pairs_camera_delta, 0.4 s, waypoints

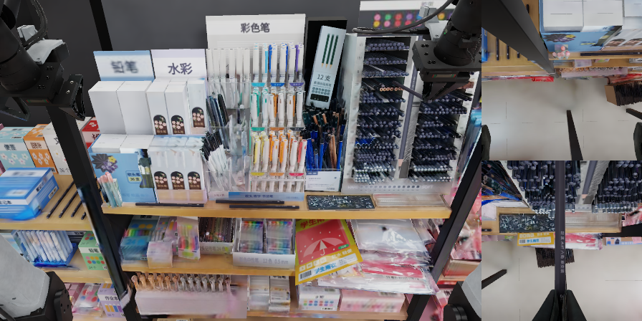R 330 -117 593, 5 54 84, 100 0 -6, 6. L -331 -83 595, 4 49 87, 100 2 -5, 98. Camera 570, -3 -83 -56

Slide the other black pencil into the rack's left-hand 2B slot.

R: position x=+2 y=-24 z=+35 rotation rx=+10.1 ry=+0.2 rz=-0.7 grip=-5 | L: position x=+0 y=+0 z=+0
